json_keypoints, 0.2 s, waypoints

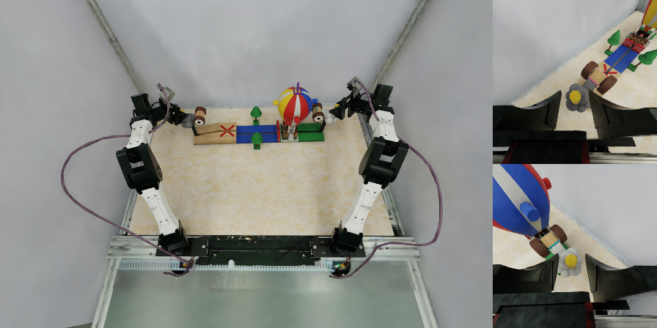R 578 -355 186, 66 68 -31, 72 -69 0, 55. L 566 343 186, 69 -66 -31, -69 -72 -1, 58. Camera -156 12 972, 49 4 -87, 1 -100 -4
{"right": {"points": [498.8, -436.7, 223.0, 551.0, -328.5, 185.7, 605.2, -380.9, 185.9]}, "left": {"points": [483.3, 421.5, 223.1, 539.1, 314.6, 186.0, 592.9, 370.9, 186.4]}}

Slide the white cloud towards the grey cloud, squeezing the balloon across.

{"right": {"points": [498.8, -436.3, 222.9, 553.5, -330.5, 185.7, 602.7, -377.9, 186.0]}, "left": {"points": [483.2, 421.5, 223.1, 541.3, 317.0, 186.1, 590.4, 368.3, 186.5]}}
